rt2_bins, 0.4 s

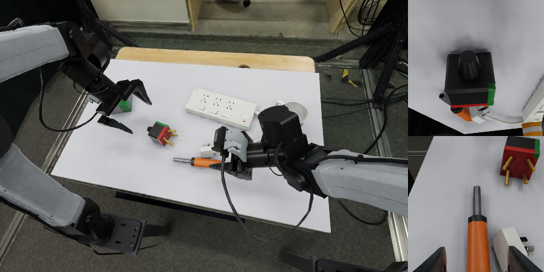R 217 45 74, -3 88 -47, 100 3 0, 45. L 300 281 95, -11 -49 -87, 96 -27 4, 98. Camera 53 1 551, 41 16 -90, 18 -98 -9

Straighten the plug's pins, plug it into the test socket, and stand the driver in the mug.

0 128 128 128 128 128 128 140 128 128 128 128 128 128 0
